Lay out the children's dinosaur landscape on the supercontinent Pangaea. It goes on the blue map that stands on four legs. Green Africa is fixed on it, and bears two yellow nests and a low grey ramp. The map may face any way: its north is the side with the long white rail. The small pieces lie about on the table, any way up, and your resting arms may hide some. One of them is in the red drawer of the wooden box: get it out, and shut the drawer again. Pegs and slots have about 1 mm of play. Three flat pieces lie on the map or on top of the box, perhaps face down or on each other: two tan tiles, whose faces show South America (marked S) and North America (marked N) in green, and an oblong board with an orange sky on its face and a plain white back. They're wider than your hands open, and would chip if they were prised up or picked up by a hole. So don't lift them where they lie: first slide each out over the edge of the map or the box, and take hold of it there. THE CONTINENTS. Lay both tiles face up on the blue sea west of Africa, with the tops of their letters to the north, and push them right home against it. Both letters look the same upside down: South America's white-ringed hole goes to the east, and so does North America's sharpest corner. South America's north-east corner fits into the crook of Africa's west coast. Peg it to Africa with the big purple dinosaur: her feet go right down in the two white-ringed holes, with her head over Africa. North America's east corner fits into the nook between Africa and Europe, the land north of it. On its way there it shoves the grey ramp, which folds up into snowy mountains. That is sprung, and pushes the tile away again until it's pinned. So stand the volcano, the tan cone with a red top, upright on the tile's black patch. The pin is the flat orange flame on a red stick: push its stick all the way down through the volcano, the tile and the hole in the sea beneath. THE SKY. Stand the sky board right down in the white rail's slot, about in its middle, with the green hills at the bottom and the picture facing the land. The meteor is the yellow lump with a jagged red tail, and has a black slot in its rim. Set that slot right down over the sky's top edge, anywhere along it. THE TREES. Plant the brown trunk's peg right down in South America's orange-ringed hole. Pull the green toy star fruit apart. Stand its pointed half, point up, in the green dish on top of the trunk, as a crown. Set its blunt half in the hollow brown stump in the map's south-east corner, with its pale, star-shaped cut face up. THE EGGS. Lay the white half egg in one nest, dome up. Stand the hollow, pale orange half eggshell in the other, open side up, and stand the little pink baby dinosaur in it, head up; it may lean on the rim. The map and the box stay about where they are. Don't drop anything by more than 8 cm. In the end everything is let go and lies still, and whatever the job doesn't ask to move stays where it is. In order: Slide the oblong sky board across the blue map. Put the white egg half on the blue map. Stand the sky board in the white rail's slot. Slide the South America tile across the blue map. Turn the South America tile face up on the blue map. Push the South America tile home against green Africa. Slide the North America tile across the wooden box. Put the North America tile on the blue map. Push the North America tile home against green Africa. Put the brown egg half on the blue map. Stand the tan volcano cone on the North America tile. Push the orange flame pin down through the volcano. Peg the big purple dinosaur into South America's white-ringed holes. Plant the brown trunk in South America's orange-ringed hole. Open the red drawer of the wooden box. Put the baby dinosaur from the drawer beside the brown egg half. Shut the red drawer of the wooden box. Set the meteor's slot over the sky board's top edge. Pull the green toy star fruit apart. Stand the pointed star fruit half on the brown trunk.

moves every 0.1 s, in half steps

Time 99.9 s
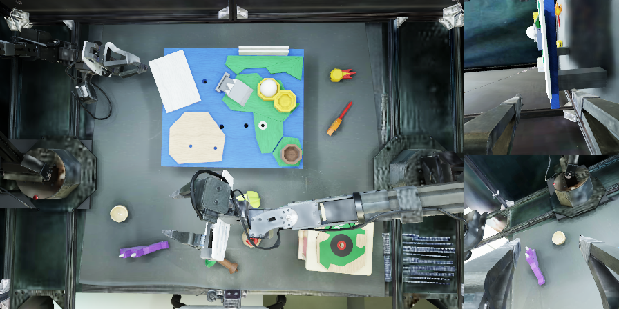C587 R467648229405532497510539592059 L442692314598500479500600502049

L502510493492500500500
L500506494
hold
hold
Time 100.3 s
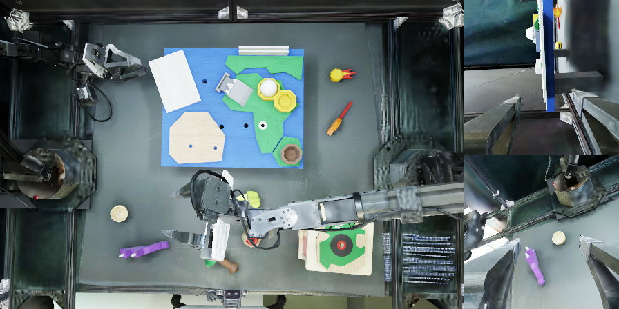C587 R467648229405532497510539592059 L442693313598500479500600499049

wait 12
L511500497
L521500496
L531500495
L534500495
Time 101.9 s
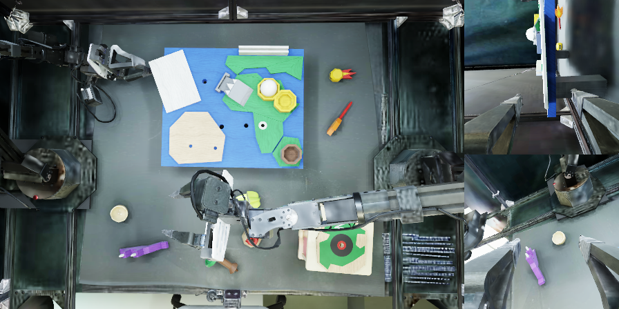C587 R467648229405532497510539592059 L446693312598499479500600499049

L534500495
L531498495
L528496495
L527494496
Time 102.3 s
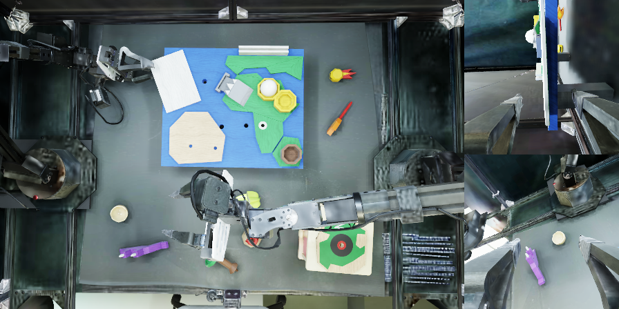C587 R467648229405532497510539592059 L450693311598499479500600498049

L518492499
L510492502
L503492503
L503494503
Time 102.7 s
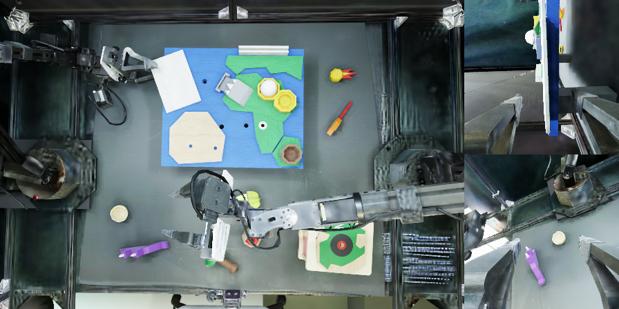C587 R467648229405532497510539592059 L452693311598499479500600498049

L501494501506500500460
L501496501503500500460
L500496500503500500464
L500498500503500500483
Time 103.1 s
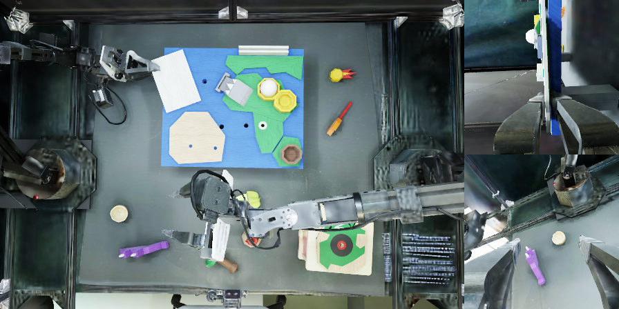C587 R467648229405532497510539592059 L452692311598500479500600499003

hold
hold
hold
L501486499
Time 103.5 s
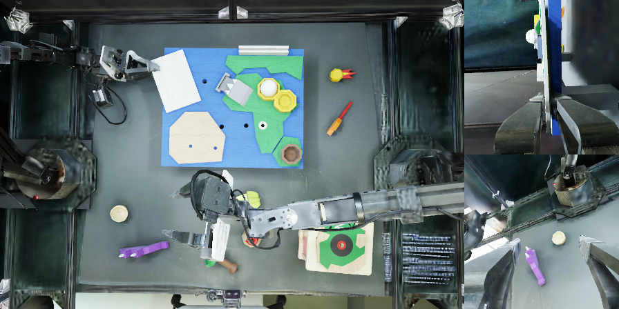C587 R467648229405532497510539592059 L452692311598500479500600500003

L501472499
L500456500
L499448501
L499464501
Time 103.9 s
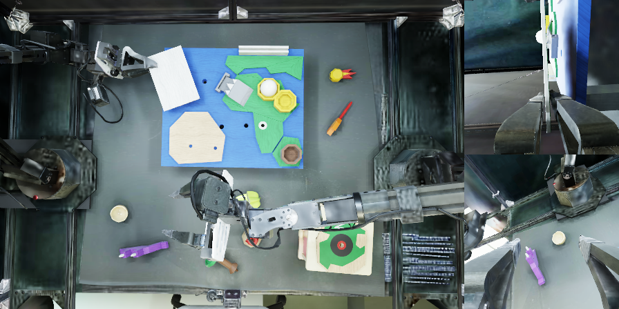C587 R467648229405532497510539592059 L453685311598500479500600500003

L500484503
hold
hold
hold
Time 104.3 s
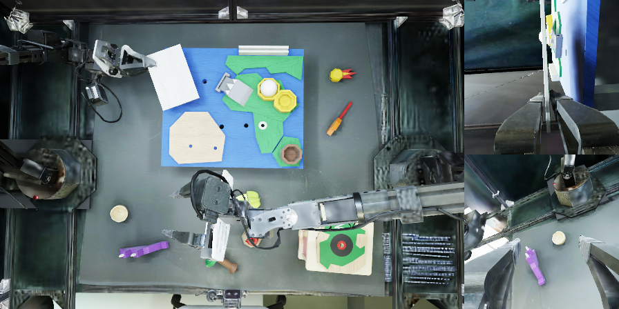C587 R467648229405532497510539592059 L453683311598500479500600501003

R503492500 L511476503503498503498
R506488500499500501500 L525452503507498504498
R507484502 L548442501518496504498
R507480502499500504500 L564448499524492505498
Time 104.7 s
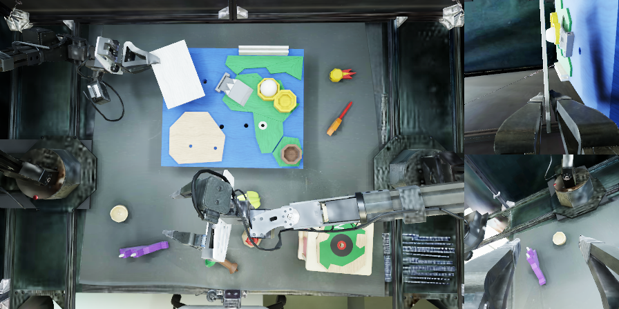C587 R468646229405531497509539592059 L458677310598504481497600506003

R507482504 L572452500525492506498
R506490503 L552466502518494504498
R507490502 L549462505518492502498
R507492502501500501500 L554452504521490499498
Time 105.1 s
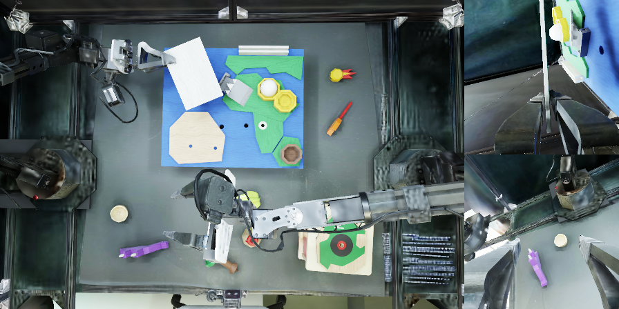C587 R468644230405530496509539591059 L467671308598509485493598517003

R507488502 L565442498524490499498
R506492503 L551454498518494499498
R507492502500500503500 L547450496517492497498
R510488502 L548442495518490496498
